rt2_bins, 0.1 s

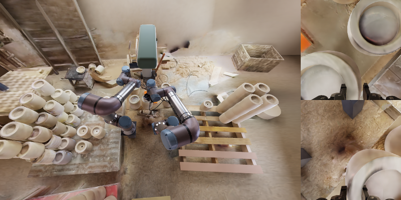R 242 -14 385, 0 0 -100, 71 71 0, 25. L 429 224 366, 0 1 -100, -71 70 0, 28. Camera -356 -5 1403, 52 -1 -86, 0 -100 0

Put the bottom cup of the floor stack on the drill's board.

0 132 128 126 128 128 128 255 128 127 126 128 128 128 254
